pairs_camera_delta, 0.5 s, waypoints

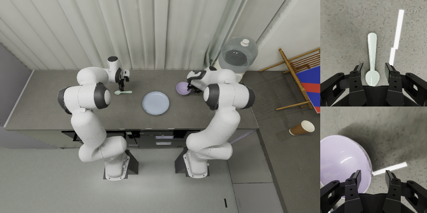R 279 -139 1304, -27 36 89, 88 47 8, 46. L -324 -166 1271, -2 48 88, 10 88 -47, 40. Camera 1137, 2 -47 -88

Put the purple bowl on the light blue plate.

R: position x=-4 y=-7 z=+11 rotation rx=+0.6 ry=-0.7 rz=+0.7 grip=-45 | L: position x=+0 y=+0 z=-1 rotation rx=+0.0 ry=-0.1 rz=-0.1 grip=-1
